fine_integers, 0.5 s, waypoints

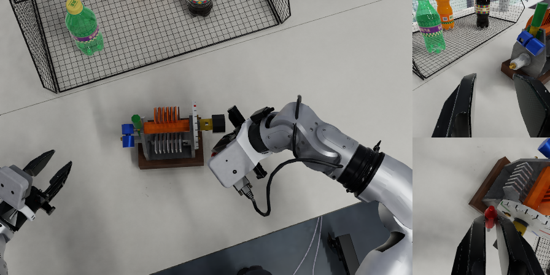R 309 -38 148, 12 57 -82, 78 46 43, 9. L 347 231 125, 72 -66 -20, -68 -74 0, 33. Camera 87 22 917, 31 -5 -95, -17 -99 0
30905,-3783,14818,-12924,-25390,-8739,908,34686,23058,12529,19839,-7729,16207,3302

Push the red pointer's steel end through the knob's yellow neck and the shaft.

35701,-3515,18160,-16248,-17235,-11261,0,34699,23041,12511,19831,-7734,16208,3276
